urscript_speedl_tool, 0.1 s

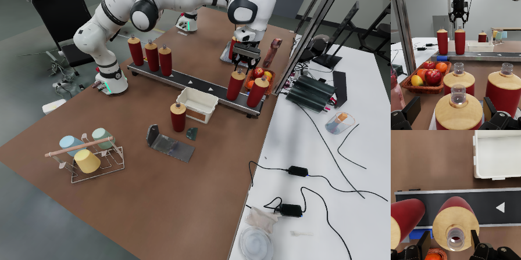R 281 513 784, -1 100 1, -91 -1 42, 60. L 523 573 1421, -32 25 -91, -94 1 33, 88. Camera 772, 5 81 59, 100 -6 0

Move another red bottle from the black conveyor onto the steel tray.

speedl(in_tool([-0.001, -0.005, -0.004, 0.00, 0.00, 0.00]), a=5) # right
rq_move(83) # right
speedl(in_tool([0.082, -0.001, -0.015, 0.01, 0.00, 0.05]), a=5) # left
rq_move(0) # left
